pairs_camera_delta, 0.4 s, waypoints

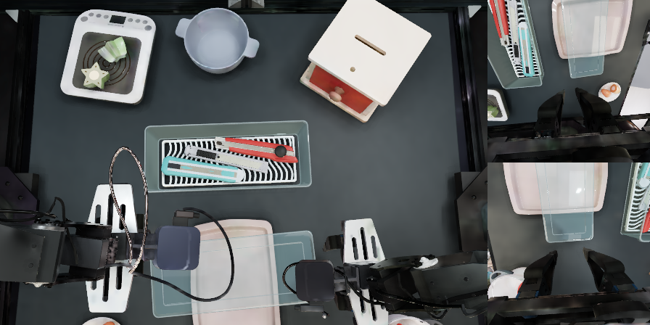R 144 173 617, -30 19 94, -9 -98 17, 53. L -155 117 551, 15 16 98, 2 99 -17, 21. Camera 697, -1 -16 -99

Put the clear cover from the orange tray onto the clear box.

R: position x=+0 y=+0 z=-1 rotation rx=+0.0 ry=+0.5 rz=+0.6 grip=+1 | L: position x=-20 y=+75 z=+44 rotation rx=+0.9 ry=+5.5 rz=-5.3 grip=-21
